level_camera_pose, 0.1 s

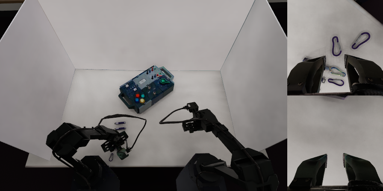R 255 924 330, 1 100 0, -98 1 -20, 30. L -181 1045 275, -4 100 -2, -84 -4 -54, 36. Camera 1078, -2 86 51, 100 2 0
R564731333501600500402501480030 L455761319496600498416496446036

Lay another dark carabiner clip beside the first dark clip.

L454762318496600497416494445036
